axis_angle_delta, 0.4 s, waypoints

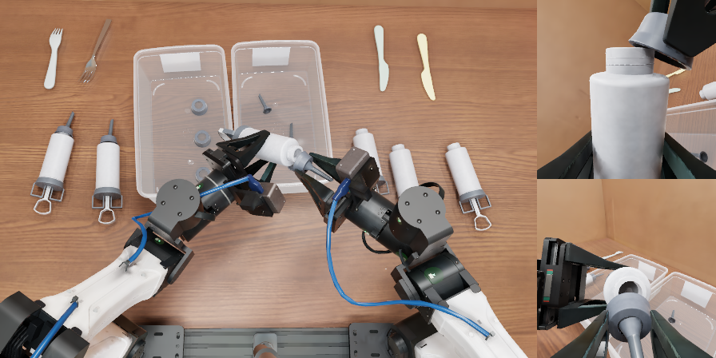R 257 -55 251, 65 75 -15, 76 -65 2, 32. L 300 6 226, 69 -72 -1, -44 -41 -80, 43. Camera 22 35 892, 32 -4 -95, -1 -100 4

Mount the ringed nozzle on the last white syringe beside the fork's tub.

right position: 0.0 0.0 0.0; rotation: 0.30 0.46 -0.84 0.1; gripper: 2.6
left position: -0.7 -0.6 -1.0; rotation: -0.10 0.92 -0.38 1.2; gripper: 3.6
